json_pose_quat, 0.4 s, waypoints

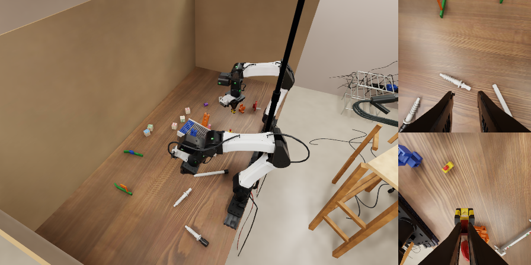R 225 -221 161, -3 -1 -100, 92 -39 -2, 9. L 259 330 202, 50 8 -86, 16 -99 0, 28. Camera -65 832 1046, 31 -62 -72, -90 -44 0
{"right": {"position": [0.225, -0.221, 0.161], "rotation": [0.004, -0.834, -0.552, 0.014], "gripper": 0.009}, "left": {"position": [0.259, 0.330, 0.202], "rotation": [0.022, -0.962, -0.076, -0.260], "gripper": 0.028}}

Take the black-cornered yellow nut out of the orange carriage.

{"right": {"position": [0.234, -0.171, 0.171], "rotation": [0.001, -0.824, -0.566, 0.001], "gripper": 0.000}, "left": {"position": [0.259, 0.329, 0.203], "rotation": [0.021, -0.962, -0.070, -0.262], "gripper": 0.029}}
